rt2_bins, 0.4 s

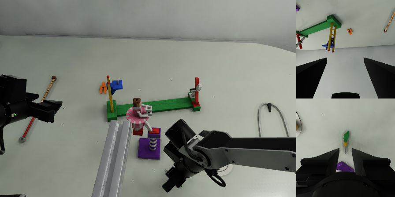R 182 -97 42, 19 22 -96, -76 65 0, 27. L 265 263 243, 78 -25 -57, 28 96 -3, 75. Camera -122 -37 708, 66 5 -75, 8 -100 0

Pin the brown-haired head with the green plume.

0 128 128 128 129 128 128 180 126 152 133 130 130 170 33
